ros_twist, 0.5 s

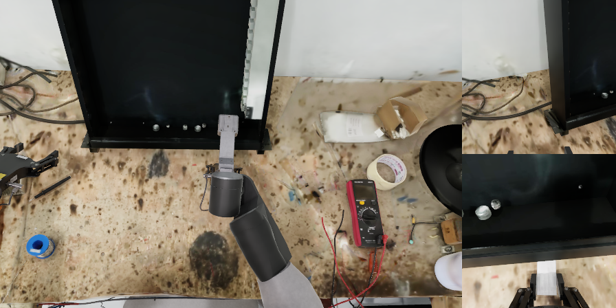R 488 -79 18, 53 -4 -84, -10 -100 -1, 26. L 464 330 152, 77 -21 -60, -26 -97 0, 70. Camera 137 -17 860, 42 -9 -90, -3 -100 9

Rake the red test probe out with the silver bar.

right_twist: {linear: {x: 0.001, y: 0.021, z: -0.001}, angular: {x: -0.01, y: 0.03, z: 0.78}}
right_gripper: {position: 0.000}
left_twist: {linear: {x: 0.000, y: 0.000, z: 0.000}, angular: {x: 0.00, y: 0.00, z: 0.00}}
left_gripper: {position: 0.070}
